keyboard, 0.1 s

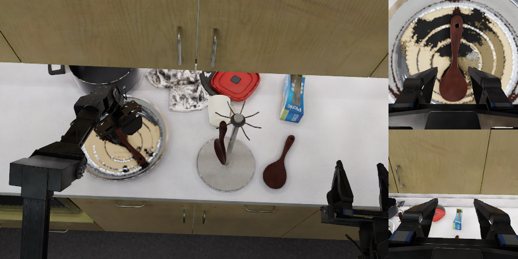R 312 555 217, 8 -8 99, 100 -2 -8, 65. L -197 948 474, 12 98 -13, -72 0 -70, 55. Camera 1021, 2 88 47, 100 -2 0

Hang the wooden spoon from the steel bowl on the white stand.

L> f7 s1 x15
